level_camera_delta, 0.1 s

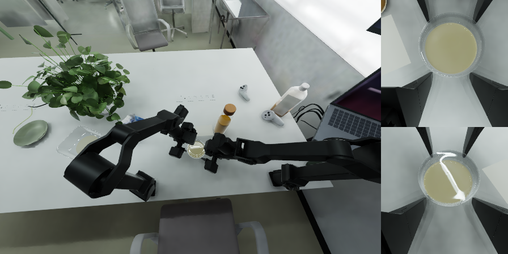R 79 579 157, -57 79 23, 36 -1 93, 73. L -18 578 194, 36 92 -14, -35 -1 -94, 60. Camera 603, 0 88 47, 100 0 0

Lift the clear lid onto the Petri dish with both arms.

R498503501500500501498 L501504498500500500498
